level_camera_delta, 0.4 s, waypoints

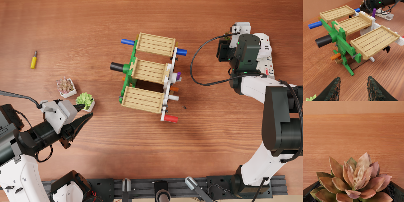R 268 798 474, 1 50 86, 100 -1 0, 60. L -182 643 171, 69 41 59, 64 2 -77, 27. Camera 880, -1 95 30, 100 1 0

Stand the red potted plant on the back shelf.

R386404510497439499494 L500500500500500500501
